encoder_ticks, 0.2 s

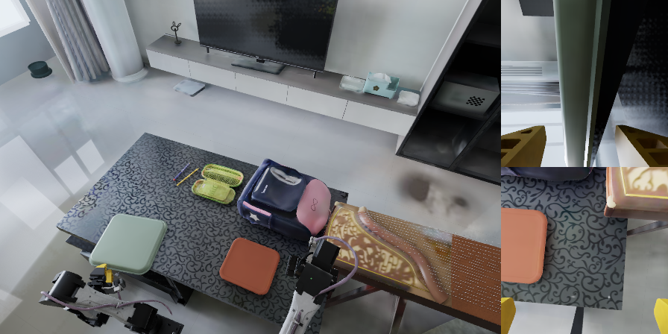R joints -12 77 98 -84 -7 -11, 275 -265 319, 47 3 -88, 3 -100 -2, 94. L joints 98 140 30 87 80 110, 120 541 10, 95 30 -8, -6 -6 -100, 46. Camera -113 -198 1214, 62 22 -75, 33 -94 0
1917,2925,3162,1093,1974,1920,94,3165,3636,2389,3033,2954,3302,46

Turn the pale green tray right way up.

1917,2925,3162,1093,1974,1920,94,3115,3620,2353,3017,2947,3351,45
